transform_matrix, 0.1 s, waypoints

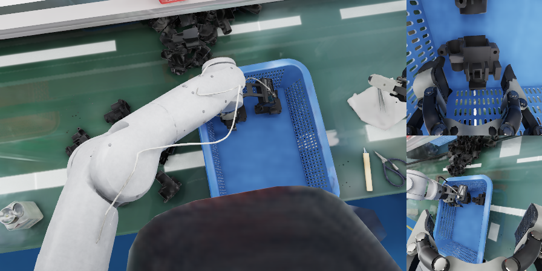R 391 -378 320, 69 49 -53, 19 -83 -52, 121. L 422 -94 32, -2 -15 -99, -100 -2 2, 76. Camera 189 14 1007, 19 -3 -98, -14 -99 0
right matrix: 0.699 0.187 0.690 0.391 -0.260 -0.833 0.489 -0.378 0.666 -0.521 -0.533 0.320; gripper: 0.121
left matrix: 0.021 -1.000 -0.017 0.422 -0.989 -0.018 -0.148 -0.094 0.147 0.020 -0.989 0.032; gripper: 0.076

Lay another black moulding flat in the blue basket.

right matrix: 0.699 0.187 0.690 0.392 -0.258 -0.834 0.488 -0.378 0.667 -0.519 -0.535 0.320
left matrix: 0.019 -1.000 -0.015 0.423 -0.989 -0.017 -0.149 -0.094 0.149 0.018 -0.989 0.033
